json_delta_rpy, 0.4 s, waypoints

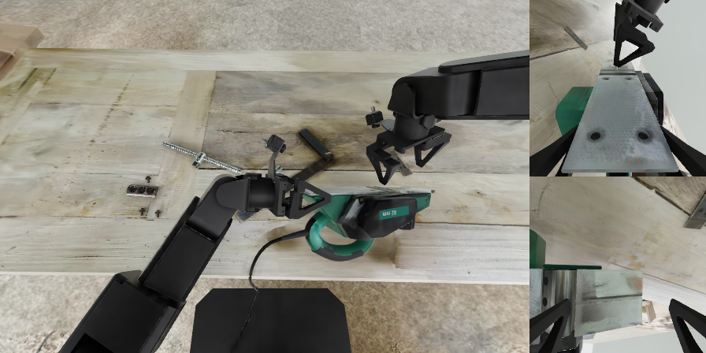R 477 -270 121, -39 -18 -90, 43 -90 0, 99. L 413 -75 134, 7 -97 -23, -56 -23 79, 74. Base. Camera 217 24 547, 50 0 -87, 0 -100 0

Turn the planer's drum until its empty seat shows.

{"right": {"position": {"x": 2.1, "y": 13.1, "z": 3.1}, "rotation": {"roll": 0.1, "pitch": -0.8, "yaw": -1.1}}, "left": {"position": {"x": 0.0, "y": 1.7, "z": -2.8}, "rotation": {"roll": 0.8, "pitch": 0.6, "yaw": 0.2}, "grip": 0.65}}
